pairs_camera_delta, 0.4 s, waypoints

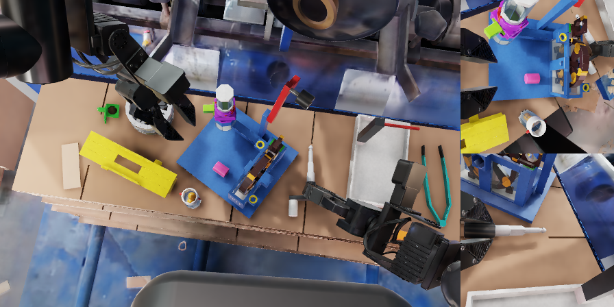R 171 78 822, -49 -29 82, 79 24 56, 21. L -93 -51 773, 37 50 78, -61 77 -20, 32. Camera 773, 0 -25 -97

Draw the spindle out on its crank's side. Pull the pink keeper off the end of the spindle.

R: position x=+0 y=+1 z=+1 rotation rx=-0.2 ry=+0.0 rz=+0.0 grip=+15 | L: position x=+0 y=+1 z=+0 grip=+1
